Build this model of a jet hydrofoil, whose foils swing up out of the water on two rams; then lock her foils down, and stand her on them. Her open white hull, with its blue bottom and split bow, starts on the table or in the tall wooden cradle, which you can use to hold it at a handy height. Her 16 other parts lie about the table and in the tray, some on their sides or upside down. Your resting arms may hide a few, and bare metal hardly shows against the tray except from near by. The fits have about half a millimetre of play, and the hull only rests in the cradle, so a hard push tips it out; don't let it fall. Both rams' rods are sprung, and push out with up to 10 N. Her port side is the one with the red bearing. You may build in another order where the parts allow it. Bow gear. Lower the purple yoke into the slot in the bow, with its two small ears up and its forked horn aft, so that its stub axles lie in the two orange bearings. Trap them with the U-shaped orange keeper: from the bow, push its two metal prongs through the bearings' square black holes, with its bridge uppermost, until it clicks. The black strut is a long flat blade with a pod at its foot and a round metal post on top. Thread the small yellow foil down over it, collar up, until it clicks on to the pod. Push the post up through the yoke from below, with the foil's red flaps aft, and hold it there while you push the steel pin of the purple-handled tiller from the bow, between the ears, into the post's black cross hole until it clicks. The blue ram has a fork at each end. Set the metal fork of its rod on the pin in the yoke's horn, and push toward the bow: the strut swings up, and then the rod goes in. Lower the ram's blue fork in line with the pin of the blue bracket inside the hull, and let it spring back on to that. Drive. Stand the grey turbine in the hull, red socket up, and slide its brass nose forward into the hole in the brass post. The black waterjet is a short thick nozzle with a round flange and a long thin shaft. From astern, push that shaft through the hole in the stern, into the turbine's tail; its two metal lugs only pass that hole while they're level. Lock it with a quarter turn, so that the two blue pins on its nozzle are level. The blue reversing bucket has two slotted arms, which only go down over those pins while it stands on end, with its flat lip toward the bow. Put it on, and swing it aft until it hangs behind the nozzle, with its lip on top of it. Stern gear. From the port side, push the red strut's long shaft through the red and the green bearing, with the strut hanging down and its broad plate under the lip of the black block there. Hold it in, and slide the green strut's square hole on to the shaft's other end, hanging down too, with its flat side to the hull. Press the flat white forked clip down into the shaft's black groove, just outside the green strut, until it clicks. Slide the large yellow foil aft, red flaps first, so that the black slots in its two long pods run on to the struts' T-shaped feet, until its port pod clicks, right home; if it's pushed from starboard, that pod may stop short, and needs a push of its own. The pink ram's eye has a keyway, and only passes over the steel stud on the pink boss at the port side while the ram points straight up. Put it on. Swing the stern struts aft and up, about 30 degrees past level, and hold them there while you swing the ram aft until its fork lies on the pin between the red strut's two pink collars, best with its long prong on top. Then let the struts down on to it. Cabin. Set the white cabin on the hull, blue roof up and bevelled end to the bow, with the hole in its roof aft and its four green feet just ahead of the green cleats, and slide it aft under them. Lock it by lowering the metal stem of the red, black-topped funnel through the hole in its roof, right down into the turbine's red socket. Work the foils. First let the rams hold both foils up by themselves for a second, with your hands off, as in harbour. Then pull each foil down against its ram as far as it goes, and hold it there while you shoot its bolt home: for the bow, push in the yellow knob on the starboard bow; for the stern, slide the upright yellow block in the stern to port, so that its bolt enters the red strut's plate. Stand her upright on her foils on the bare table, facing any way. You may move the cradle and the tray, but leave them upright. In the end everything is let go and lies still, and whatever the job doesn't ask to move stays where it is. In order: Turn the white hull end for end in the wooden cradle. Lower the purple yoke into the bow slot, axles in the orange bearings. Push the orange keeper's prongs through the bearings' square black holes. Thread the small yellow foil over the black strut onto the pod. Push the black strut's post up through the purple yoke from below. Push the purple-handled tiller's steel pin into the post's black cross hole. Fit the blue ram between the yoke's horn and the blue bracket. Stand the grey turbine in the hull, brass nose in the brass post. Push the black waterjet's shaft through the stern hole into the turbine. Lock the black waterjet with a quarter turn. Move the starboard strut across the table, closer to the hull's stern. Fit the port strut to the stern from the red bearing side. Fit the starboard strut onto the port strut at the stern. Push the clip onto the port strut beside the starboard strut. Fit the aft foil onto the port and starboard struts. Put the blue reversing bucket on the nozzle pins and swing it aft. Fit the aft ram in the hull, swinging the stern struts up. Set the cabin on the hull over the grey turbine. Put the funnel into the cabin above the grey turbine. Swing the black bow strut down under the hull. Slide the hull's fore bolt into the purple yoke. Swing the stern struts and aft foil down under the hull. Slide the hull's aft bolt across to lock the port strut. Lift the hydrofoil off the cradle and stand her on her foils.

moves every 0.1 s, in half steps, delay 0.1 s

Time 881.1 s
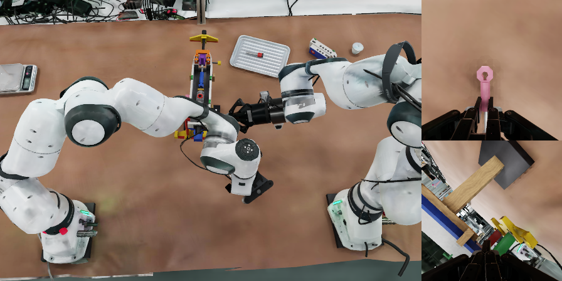C565 R508757394406535503522567429000e612637339 L528797343503600500421502439013e424669352

L487418501498500505490
L485420500491496510490
L484420498482490514490
L488416498477486514490
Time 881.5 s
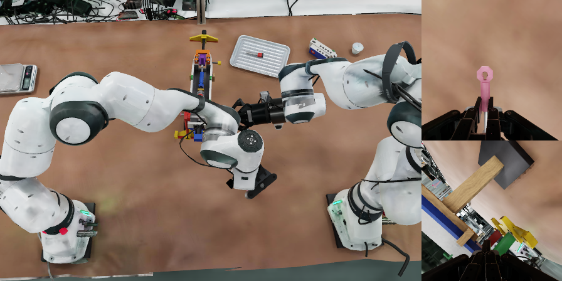C565 R508757394406535503522566428000e612637339 L526782343500600498424499435013e419663351

L498406501474482515490
L503400501471480514490
L506408498471482514490
L507406497470482512490
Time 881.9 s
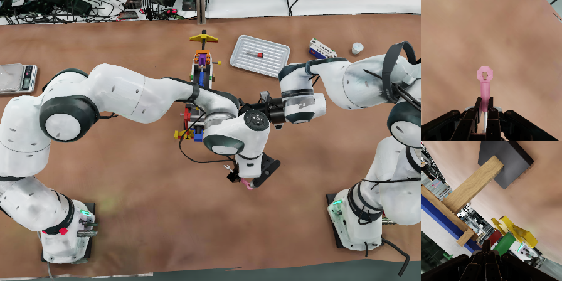C565 R508757394406535503522566428000e612637339 L525770343495599488432488427013e417660351

L507406495469482513490
L509412494470482512490e502518521
L509406494469480513490
L511404491467476514490
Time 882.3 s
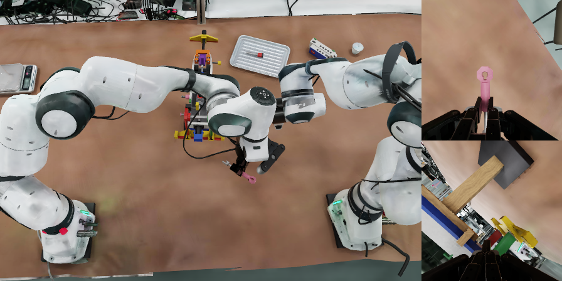C565 R508757394406535503522566428000e612637339 L524757344491597476441475423013e415660352

L513412490466476512490
L516412491466476512490
L518410491464474512490
L518416491466476512490
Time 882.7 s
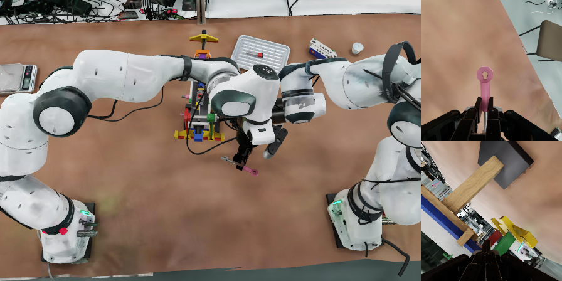C565 R508757394406535503522566428000e612637339 L523743343489593464453463420013e414660353

L518412491464474512490
L518408491462474513490
L516412491464476512490
L517408495463476511490
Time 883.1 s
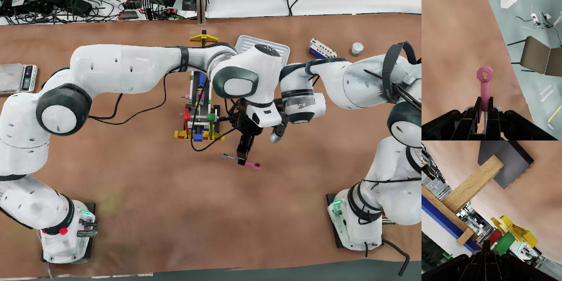C565 R508756394406535503522566428000e612637339 L524730342489586451467450420013e415661355

L517404495463474511490
L517410495465476510490
L516406496463476511490
L514402497463476511490
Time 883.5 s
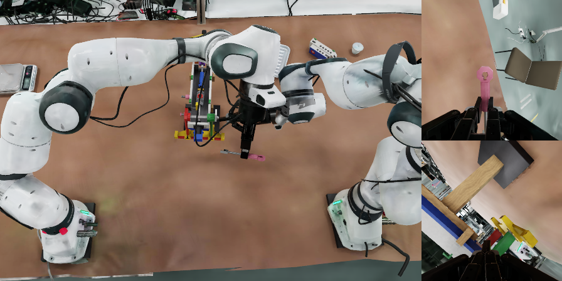C565 R508756394406535503522566428000e612637339 L524717342491579439481439423013e415663356

L514408497465478510490
L513406499465476510490
L513402499463476511490
L513408499465478510490e508532525
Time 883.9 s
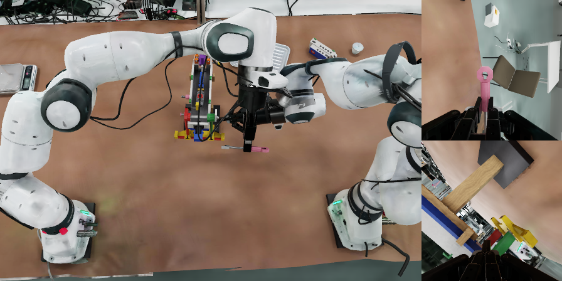C565 R508756394406535503522566428000e612637339 L525704341496570429495429430013e415664358

L510404503463478511490
L510400503461476511490
L508408503463478509490
L496412517463474511490
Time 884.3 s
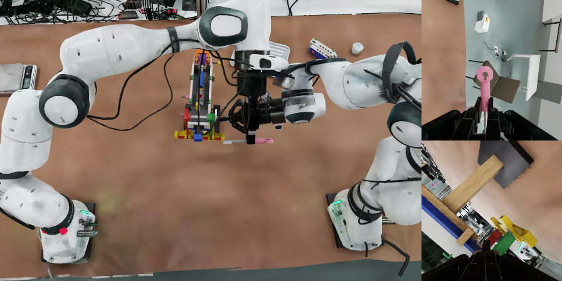C565 R508756394406535503522566428000e612637339 L525690340502560420508420440013e413665360

L483414528460472512490
L465434547460468514490
L450456562462466513490
L453478554470472512490
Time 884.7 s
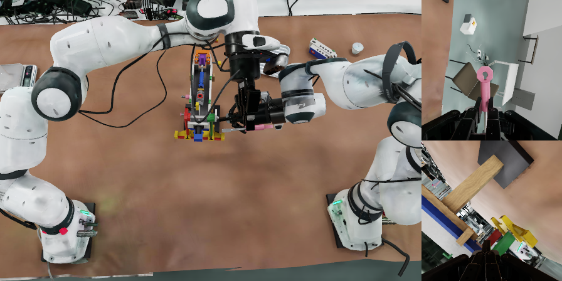C565 R508756394406535503522566428000e612637339 L522678344510545411521412458013e407663363

L448492553474474511490
L447496550475474512490
L453496545476474510490
L448496553474472511490
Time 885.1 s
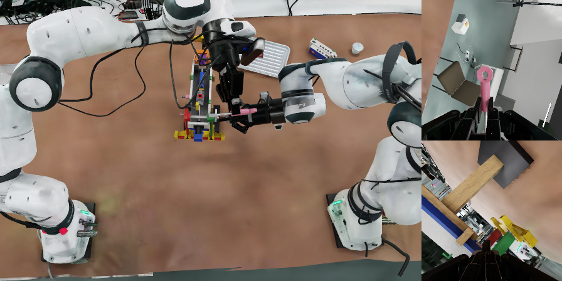C565 R508756394406535503522566428000e612637339 L513676353519533408532409474013e394659366

L444494559474470511490
L448492558476470510490
L448492562474470511490e426474489
L448492562474470511490e429474486
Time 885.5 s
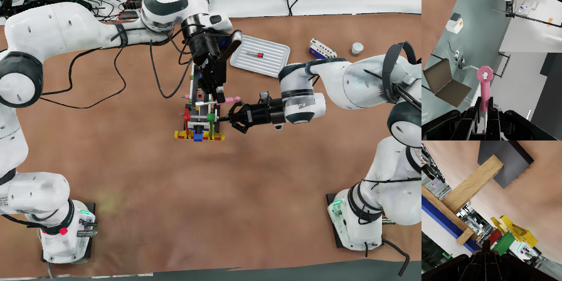C565 R508756394406535503522566428000e612637339 L504677362529523407541409490013e383655366

L452488558476472510490
L452488563476470510490
L449486566474470511490
L453486560476472510490
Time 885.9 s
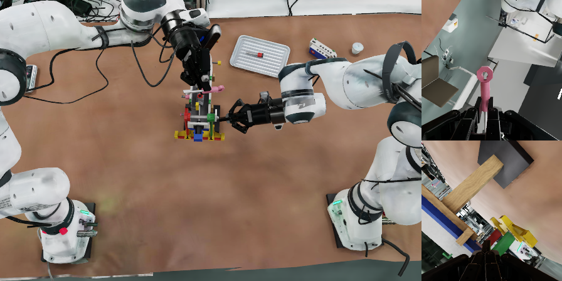C565 R508756394406535503522566428000e612637339 L495677371539514409548412507013e374652365

L448484562476470510490
L444482564475470508490
L444482559477474507490
L441482563477474507490
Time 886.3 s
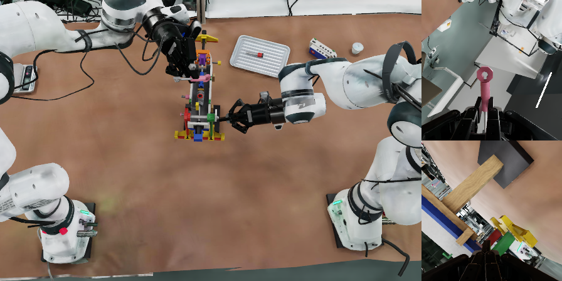C565 R508756394406535503522566428000e612637339 L487677381551506414551418525013e367649361

L440480565475472508490
L445478561477474507490
L440480565476472510490
L439480568476472510490
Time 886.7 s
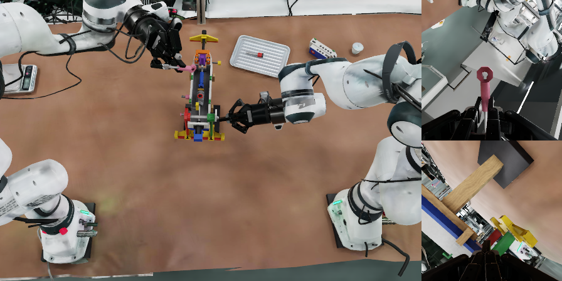C565 R508756394406535503522566428000e612637339 L478677390562499421552425541013e362647358

L442480565478474509490
L441488567476472510490
L439492568474468511490
L454492556479474506490
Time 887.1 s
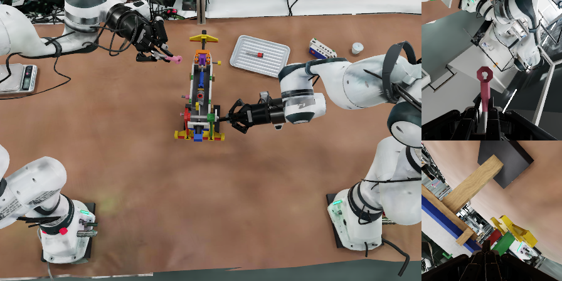C565 R508756394406535503522566428000e612637339 L469677399572495430551436557013e358645354

L456510550478472509490e499478461
L461524548474468511490
L472546542470464512490
L478566537471460514490
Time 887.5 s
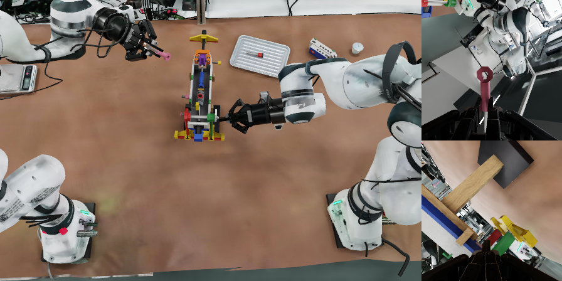C565 R508756394406535503522566428000e612637339 L462681406580491441546448572013e357643350

L490558528479468513490
L498562520481470512490
L504564520481470512490
L506562519481470512490
